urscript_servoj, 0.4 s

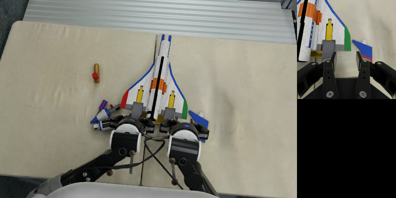R joints -10 0 33 -114 105 38 91, 384 -114 139, 61 -6 -79, -9 -100 0, 42. L joints -20 4 -49 -100 -89 51 -77, 401 38 95, 60 -4 -80, 7 100 0, 34. Camera 98 -28 962, 39 3 -92, 8 -100 0
servoj([-0.1735, 0.0037, 0.5699, -1.9944, 1.8323, 0.6655, 1.5951]) # right
rq_move(134) # right
servoj([-0.3424, 0.0670, -0.8622, -1.7471, -1.5557, 0.8856, -1.3455]) # left
rq_move(159) # left

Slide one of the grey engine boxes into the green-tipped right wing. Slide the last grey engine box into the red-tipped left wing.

servoj([-0.1621, -0.0668, 0.5806, -2.0772, 1.7096, 0.5968, 1.5302]) # right
rq_move(255) # right
servoj([-0.3423, 0.0670, -0.8623, -1.7483, -1.5569, 0.8864, -1.3449]) # left
rq_move(116) # left
